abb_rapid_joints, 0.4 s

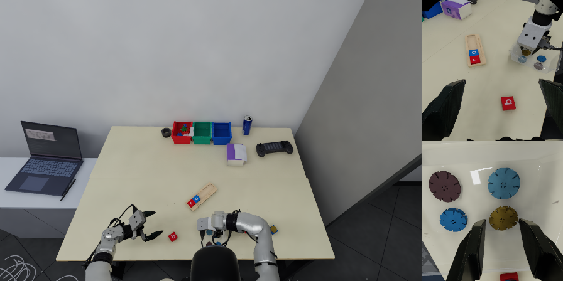R joints -95 -20 95 12 62 65 26, 272 -24 21, 3 0 -100, 100 -6 3, 37. L joints -57 102 -84 7 -85 -22 -60, 269 226 164, 43 -80 -42, -88 -48 2, 83. Camera -48 17 1029, 65 -2 -76, -3 -100 0
T_ROB_R: MoveAbsJ [-95.2,-20.5,95.3,12.5,62.1,65.3,25.8], vmax, fine, tool0;
T_ROB_R: g_MoveTo 36.7;
T_ROB_L: MoveAbsJ [-57.3,102.0,-84.2,7.0,-84.9,-21.5,-60.2], vmax, fine, tool0;
T_ROB_L: g_MoveTo 83.2;

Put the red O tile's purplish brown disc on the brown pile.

T_ROB_R: MoveAbsJ [-102.0,-28.4,90.9,5.8,68.0,72.5,26.5], vmax, fine, tool0;
T_ROB_R: g_MoveTo 44.9;
T_ROB_L: g_MoveTo 83.6;
